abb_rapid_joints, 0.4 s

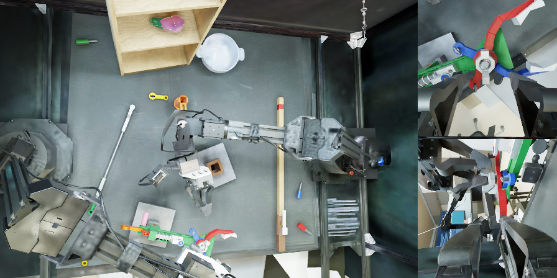R joints -8 51 -34 77 107 -24, -137 30 164, -97 -22 -12, 10 7 -99, 18. L joints -31 28 -28 0 90 95, -246 42 165, 2 0 -100, -60 -80 -1, 57. Camera -4 200 850, 6 -26 -96, -1 -97 26
T_ROB_R: MoveAbsJ [-8.4,51.3,-33.9,77.1,106.9,-24.4], vmax, fine, tool0;
T_ROB_R: g_MoveTo 17.7;
T_ROB_L: MoveAbsJ [-30.7,28.1,-28.0,0.4,90.0,95.3], vmax, fine, tool0;
T_ROB_L: g_MoveTo 56.8;

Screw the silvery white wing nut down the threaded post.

T_ROB_R: g_MoveTo 17.5;
T_ROB_L: MoveAbsJ [-29.9,27.9,-28.4,0.4,90.7,95.8], vmax, fine, tool0;
T_ROB_L: g_MoveTo 58.2;
